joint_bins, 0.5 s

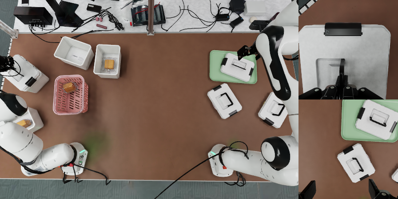R joints -6 0 7 -89 -1 85 2, 528 -516 477, -7 -1 -100, 0 -100 1, 89. L joints 22 33 16 -85 -9 117 -12, 571 938 197, -1 0 -100, 79 -61 -1, 8. Camera 142 -3 1302, 19 0 -98, 1 -100 0

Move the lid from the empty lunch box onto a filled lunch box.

128 128 128 128 128 128 128 255 127 129 128 124 127 133 128 0
